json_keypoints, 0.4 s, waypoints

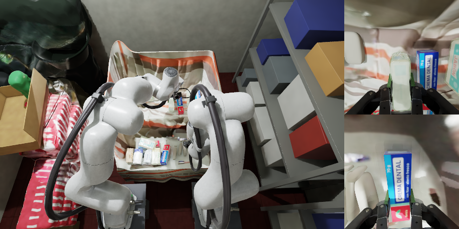R 304 -193 -100, -9 -7 -99, -5 -100 8, 37. L 605 -49 42, 12 0 -99, 3 -100 0, 34. Camera -82 -38 1125, 47 -1 -88, -3 -100 0
{"right": {"points": [315.3, -184.5, 19.6, 305.4, -164.7, -101.7, 302.8, -221.9, -97.3]}, "left": {"points": [590.6, -49.8, 161.0, 606.3, -76.5, 41.9, 604.5, -22.5, 41.8]}}

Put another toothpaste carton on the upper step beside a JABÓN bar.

{"right": {"points": [315.3, -187.9, 19.5, 303.5, -187.4, -100.4, 302.4, -207.6, -98.6]}, "left": {"points": [590.5, -49.8, 155.3, 604.8, -59.5, 36.1, 604.1, -39.3, 36.1]}}
